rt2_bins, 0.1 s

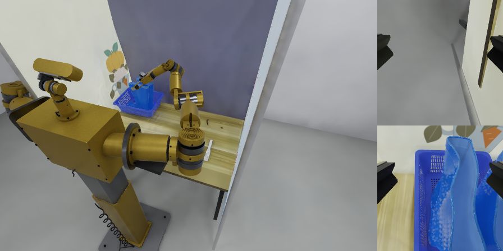R 573 157 291, 13 80 -59, 99 -6 13, 89. L 344 487 164, -2 0 -100, 0 -100 0, 91. Camera -390 -581 995, 68 24 -69, 33 -94 0

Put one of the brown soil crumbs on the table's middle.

0 128 128 128 128 128 128 0 128 128 128 128 128 128 0
